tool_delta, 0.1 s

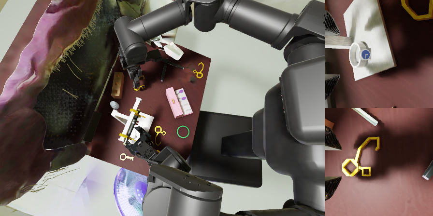R -143 792 348, -13 99 -4, 38 1 -93, 43. L -147 788 79, -51 74 43, -64 -1 -76, 64. Camera 859, 0 97 26, 100 0 0

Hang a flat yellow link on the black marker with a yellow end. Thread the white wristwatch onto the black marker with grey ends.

R502502522499500500501 L508501518499499498501
